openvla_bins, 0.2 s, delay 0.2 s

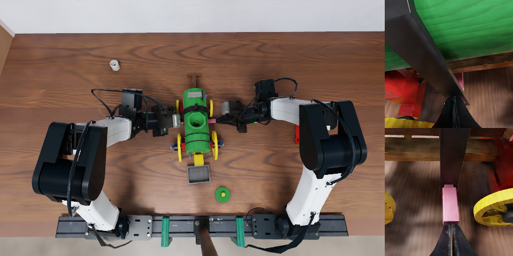R 98 -25 811, -86 16 48, 0 -95 31, 0. L -46 -25 782, 84 -3 55, 7 100 -6, 0. Camera 794, 0 -34 -94

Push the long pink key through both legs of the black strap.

128 128 128 128 128 128 0 128 128 128 128 128 128 0
